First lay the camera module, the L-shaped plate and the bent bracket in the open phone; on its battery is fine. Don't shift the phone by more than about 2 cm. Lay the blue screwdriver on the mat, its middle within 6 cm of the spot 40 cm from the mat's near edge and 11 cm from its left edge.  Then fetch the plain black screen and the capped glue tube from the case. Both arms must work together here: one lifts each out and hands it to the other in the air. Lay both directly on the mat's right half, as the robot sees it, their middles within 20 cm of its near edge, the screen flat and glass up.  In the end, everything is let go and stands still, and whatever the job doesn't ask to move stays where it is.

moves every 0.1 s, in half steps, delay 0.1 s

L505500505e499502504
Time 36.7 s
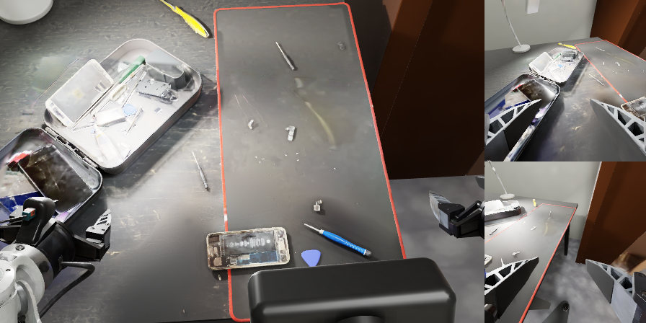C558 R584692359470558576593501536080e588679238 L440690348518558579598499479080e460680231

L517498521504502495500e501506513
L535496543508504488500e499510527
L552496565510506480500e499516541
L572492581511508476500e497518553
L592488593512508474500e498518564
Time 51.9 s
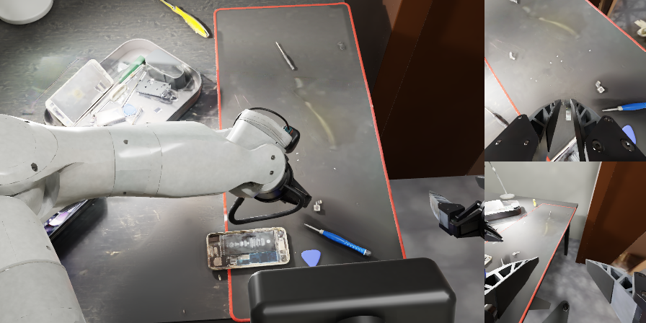C558 R584692359470558576593501536080e588679238 L516714369522593530581500442016e437622322

L492502471
L492502469
L492500469
L490502468
L490502468
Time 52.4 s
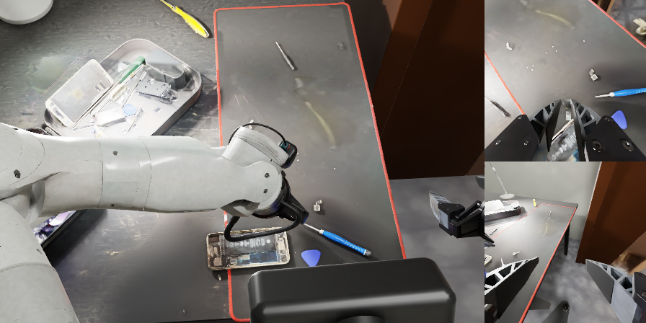C558 R584692359470558576593501536080e588679238 L514714362522593531582500442016e433622321

L494502477
L495502480
L494502477
L493502473
L495504476
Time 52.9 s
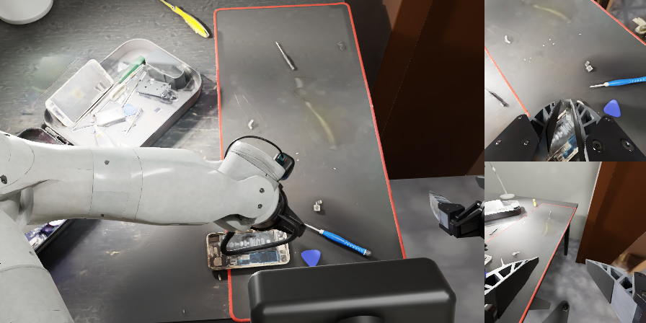C558 R584692359470558576593501536080e588679238 L513714357522593531581500442016e431622319

L494504477
L493504479
L496502486
L497504489
L495508488
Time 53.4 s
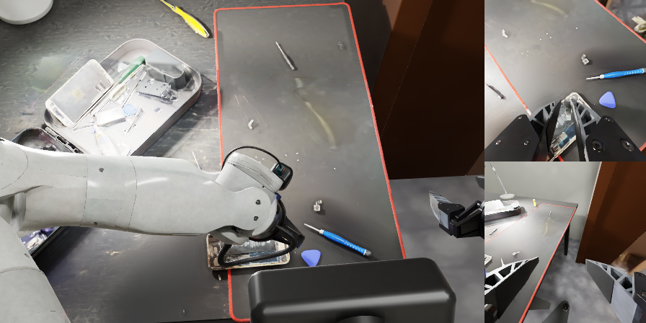C558 R584692359470558576593501536080e588679238 L513714354522593530581500442016e430623318

L494510486
L496508486
L497506489
L495508488
L495508488
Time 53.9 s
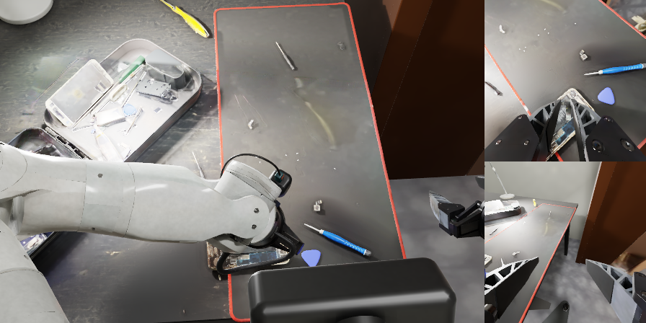C558 R584692359470558576593501536080e588679238 L512716351522593530581500442016e429623318

L496506491
L498508493
L497510495
L495512495
L497512497
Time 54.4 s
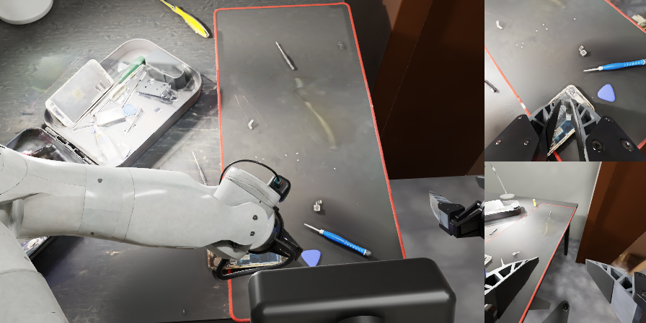C558 R584692359470558576593501536080e588679238 L512717350522593530581500442016e429624318

L497512497
L499512496
L499508496
L499504498
hold
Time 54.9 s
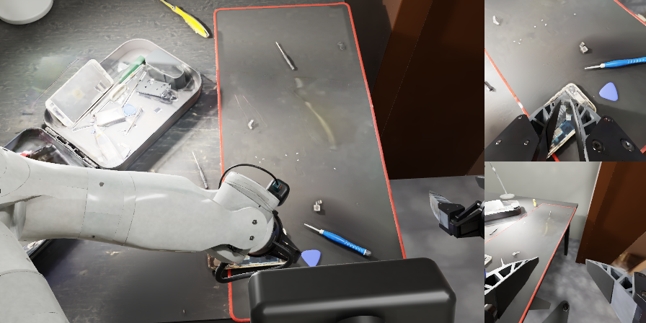C558 R584692359470558576593501536080e588679238 L512719349522593530582500442016e429625317

hold
L499500498500500500512
L499498498500500500511
L510482507500500500507
L522464517502498501500
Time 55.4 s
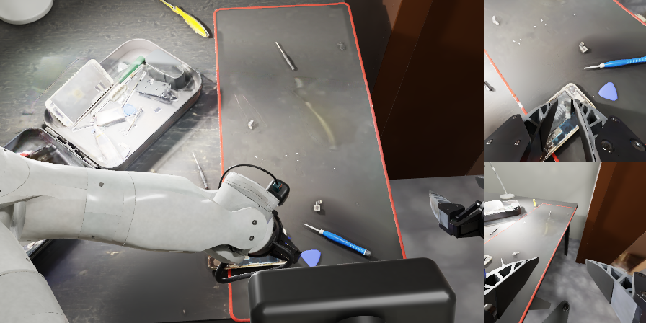C558 R584692359470558576593501536080e588679238 L512718349521593530582499442027e430625318

L529470523502494499500
L528490518502490499500
L526500518502488501500
L527500514500488500500
L527498516501488498500
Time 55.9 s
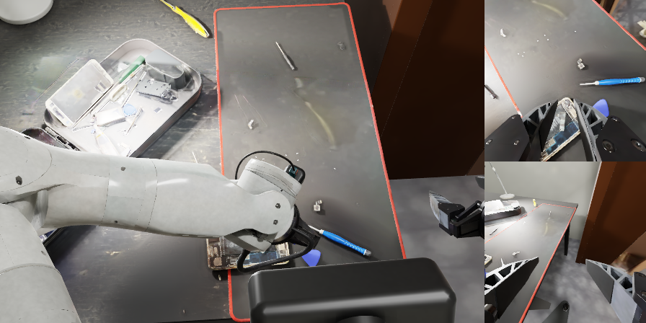C558 R584692359470558576593501536080e588679238 L519715354519592533586501450027e436625322

L527500516501488498500
L516500509501492498500
L516500509501492498500
L519500514502486501500
L525498513502486501500
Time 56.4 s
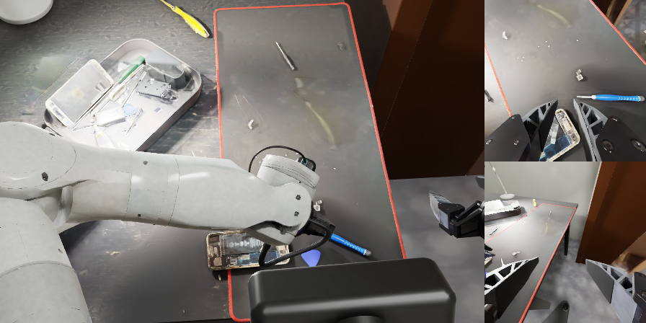C558 R584692359470558576593501536080e588679238 L523715358515592536591501459027e442628324

L522500510501488498500
L518500511501488498500
L516500509500490500500
L513500504
L511500505501492498500
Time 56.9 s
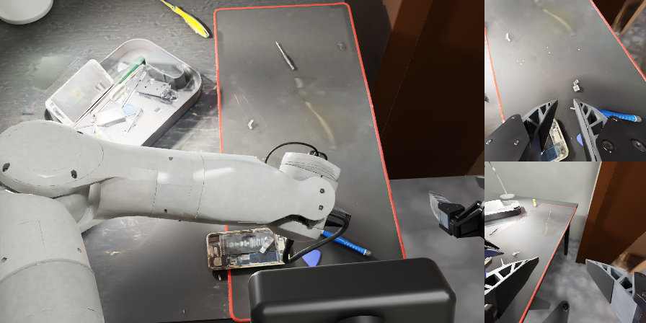C558 R584692359470558576593501536080e588679238 L527715360513592538594501467027e447630326

L510500507501488498500
L513500506500488500500
L511500505500490500500
L512500503501492498500
L510500503501490498500
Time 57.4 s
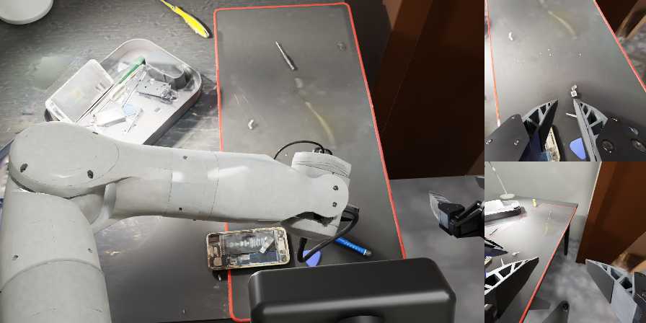C558 R584692359470558576593501536080e588679238 L530715362509591540597500476027e451631327

L510500503500490500500
L511498505500492500500
L511498505501492498500
L509500505501492498500
L510500503500492500500
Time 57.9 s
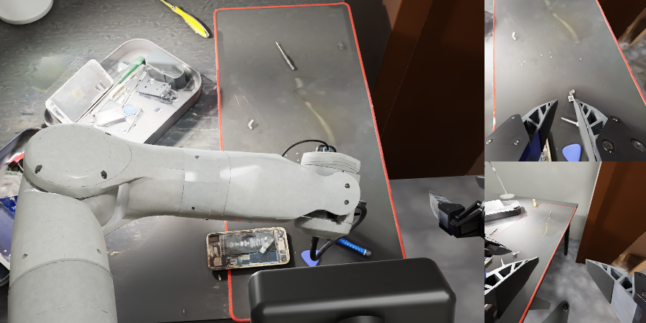C558 R584692359470558576593501536080e588679238 L532715364507591542599500484027e455633327

L510500503500492500500
L510500503500492500500
L510500503500492500500
L510500503e513486506
L504500501e507484506
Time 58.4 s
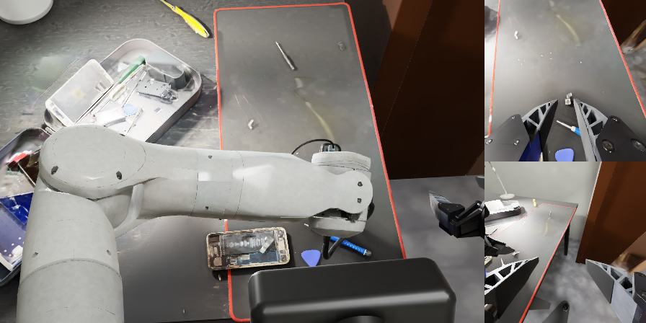C558 R584692359470558576593501536080e588679238 L534715364504591542600500490027e458633328

L497498503
hold
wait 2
L500506500498498499500
L502510501
L502512501
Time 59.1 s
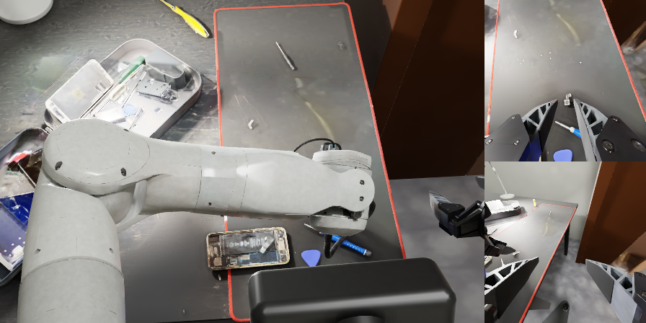C558 R584692359470558576593501536080e588679238 L534716365504591542600500491027e459632328

L502512499500498500500
L502512501
L500508500
L500508500e505492504
L500508500e507490504
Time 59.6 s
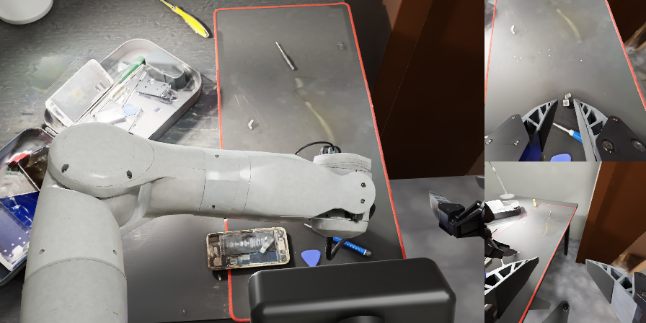C558 R584692359470558576593501536080e588679238 L534718365504591542600500492027e460633328

L499508502502498501500
L499510502
L502510501
L502510501
L502510499
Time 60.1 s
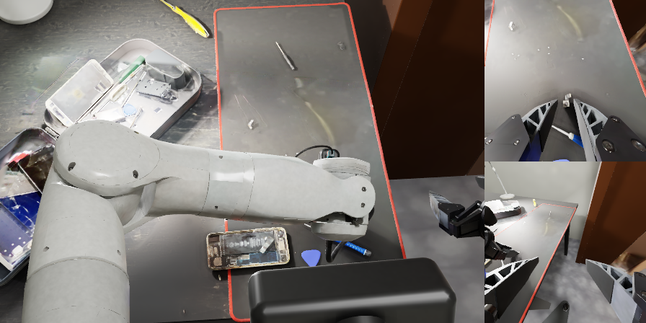C558 R584692359470558576593501536080e588679238 L534720365503591542600500493027e461633328

L501512498
L500508500
L500504500
hold
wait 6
L499502498498500499480
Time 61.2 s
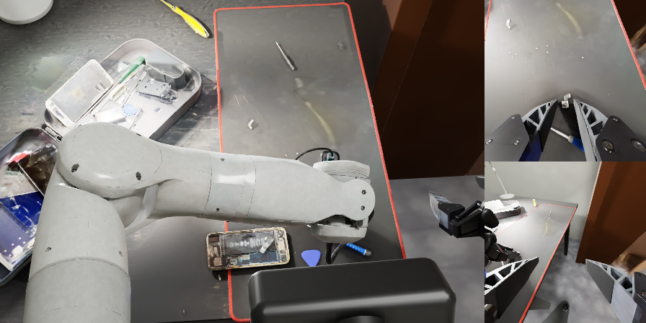C558 R584692359470558576593501536080e588679238 L534722365503590543600500493027e461633328

L499502498498500499480
L498494499500500500490
L498486499
L500466500
L501450502
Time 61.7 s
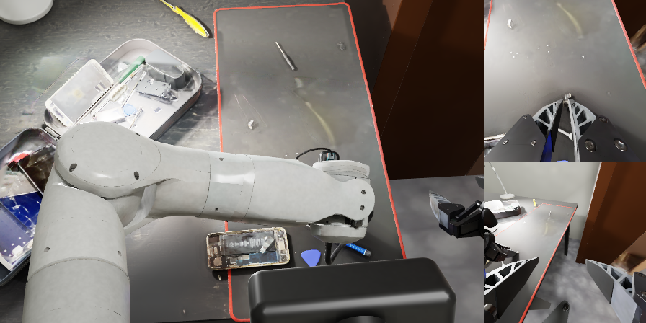C558 R584692359470558576593501536080e588679238 L534719365503591542600500493009e461632328

L503464505
L503486503
L502496501
L502496501
L502496501
L502496501
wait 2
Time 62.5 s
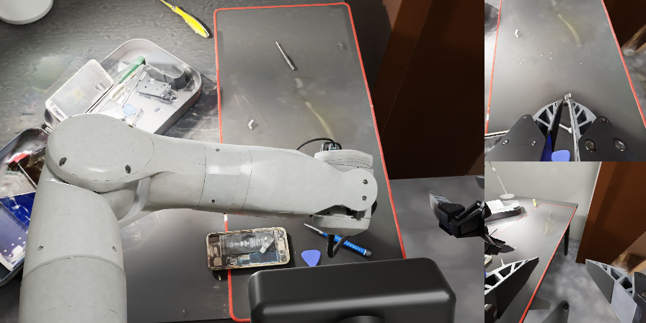C558 R584692359470558576593501536080e588679238 L534715365503590542600500493009e459630329

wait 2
L490500493
L479500488
L473500486
L475500487
L475500487
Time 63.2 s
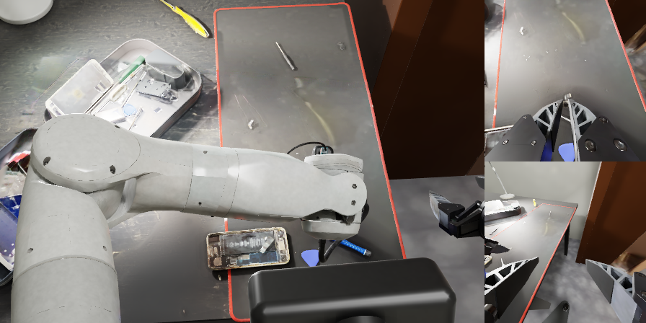C558 R584692359470558576593501536080e588679238 L530715362504591542600499493009e455629328

L472502488
L473502486e482482499
L475502487e484480499
L472500488
L473500486
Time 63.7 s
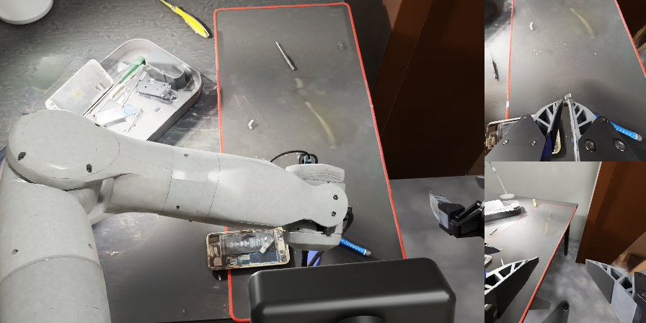C558 R584692359470558576593501536080e588679238 L523715359504591542600499493009e450627327

L475500487
L480502490
L478502490
L477500487
L475500487
